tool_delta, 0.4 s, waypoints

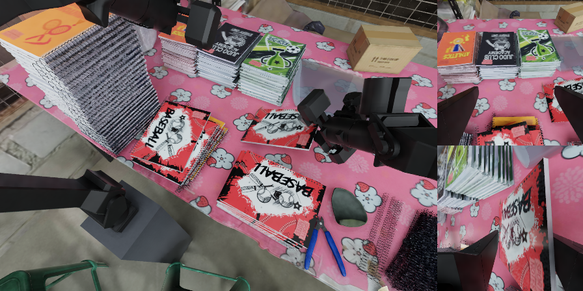R 223 414 315, -30 67 68, 63 67 -38, 49. L -58 218 411, 41 62 66, 85 -1 -52, 86. Camera 516, -1 85 52, 100 1 0

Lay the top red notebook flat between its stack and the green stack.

R490543526496494498527 L500500500500500500500
